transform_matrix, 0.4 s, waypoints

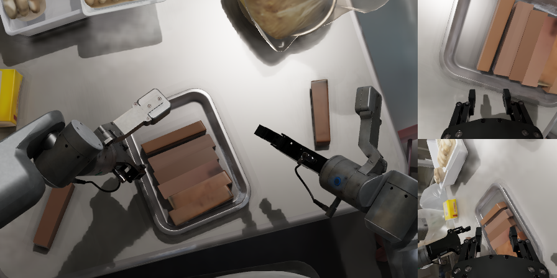R 377 -122 160, 61 51 -60, -27 -58 -77, 42. L 397 121 73, 16 -25 -96, -83 -55 1, 40. Camera 125 20 1210, 25 -4 -97, -14 -99 0
right matrix: 0.741 -0.269 0.615 0.377 -0.635 -0.578 0.512 -0.122 0.218 -0.770 -0.600 0.160; gripper: 0.042
left matrix: 0.529 -0.834 0.158 0.397 -0.795 -0.552 -0.250 0.121 0.296 0.007 -0.955 0.073; gripper: 0.040

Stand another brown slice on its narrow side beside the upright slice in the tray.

right matrix: 0.741 -0.270 0.615 0.377 -0.635 -0.578 0.512 -0.122 0.217 -0.770 -0.600 0.160
left matrix: 0.855 -0.483 0.189 0.320 -0.470 -0.876 -0.109 0.269 0.218 0.005 -0.976 0.067; gripper: 0.042
